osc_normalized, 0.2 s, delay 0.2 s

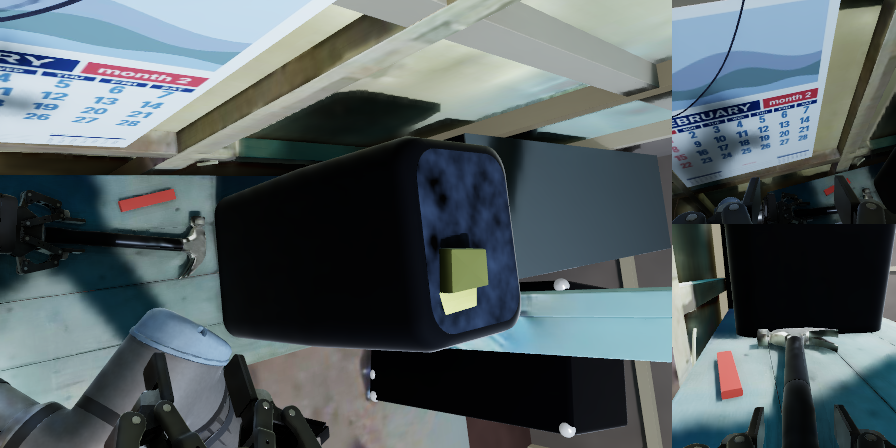R 537 -47 33, -6 -98 -18, -100 6 0, 51. L 375 52 708, 73 -13 -67, -18 -98 -1, 54. Camera 429 209 1044, 10 -64 -76, -7 -76 64

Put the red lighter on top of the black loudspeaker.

[0.047, -0.093, 0.125, 0.151, 0.004, 0.104, -0.16, 0.000, 0.000, 0.000, 0.000, 0.000, 0.000, -0.23]
